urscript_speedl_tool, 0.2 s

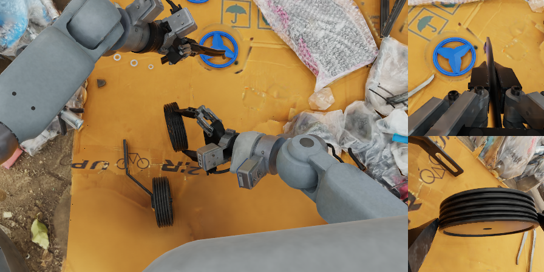R -55 1075 295, -81 47 34, -13 -72 68, 101. L -6 1003 454, 61 77 18, 41 -11 -90, 6. Camera 1170, 0 97 26, 100 0 0

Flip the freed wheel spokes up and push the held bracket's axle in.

speedl(in_tool([-0.002, -0.003, -0.001, -0.02, -0.03, 1.80]), a=5) # right
rq_move(35) # right
speedl(in_tool([0.000, 0.000, 0.000, 0.00, 0.00, 0.00]), a=5) # left
rq_move(255) # left
